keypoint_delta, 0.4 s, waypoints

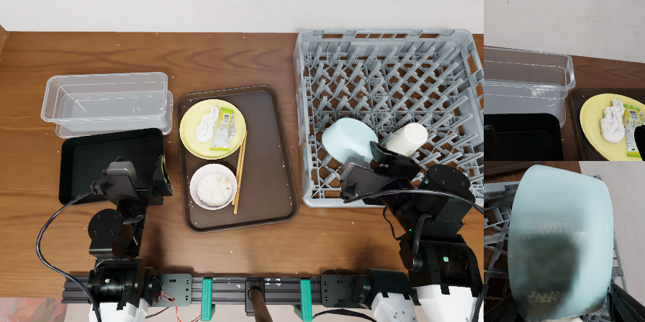R 261 581 206, -18 50 85, 28 -80 53, 53. L -216 608 204, 1 17 99, 99 -12 1, 90. Camera 786, 0 95 32, 100 0 0

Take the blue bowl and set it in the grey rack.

R522541482564465531524525484 L496496499491495506482496494
